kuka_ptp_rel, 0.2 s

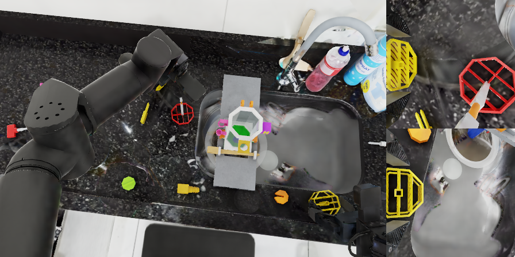R joints 9 -88 52 -125 -75 2 -28, 258 -323 30, 47 12 -87, 24 -97 0, 83. L joints -65 18 -84 -45 -35 1 -66, 581 205 26, 16 22 -96, -81 59 0, 84. Camera 160 48 884, 31 4 -95, 12 -99 0

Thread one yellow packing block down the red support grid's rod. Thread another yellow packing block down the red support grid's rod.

R: PTP_REL {A1 -0.05, A2 0.00, A3 0.00, A4 0.05, A5 -0.03, A6 0.06, A7 0.04}
R: GRIP(80.8)
L: GRIP(81.4)
